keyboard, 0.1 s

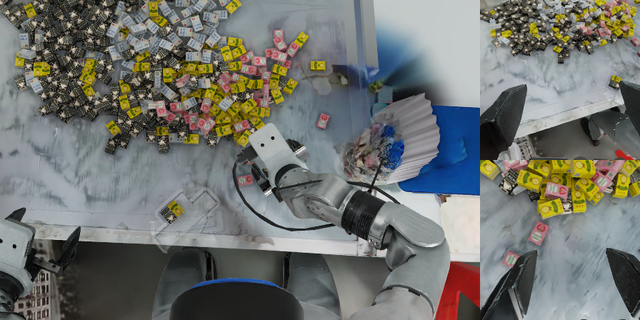R 55 1023 196, -23 83 51, 83 -10 54, 63. L -281 879 66, 29 58 76, 94 -2 -34, 82. Camera 1076, 0 98 18, 100 0 0

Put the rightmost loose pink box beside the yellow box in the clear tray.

R> d13 f3 w8 i1 e8 j1
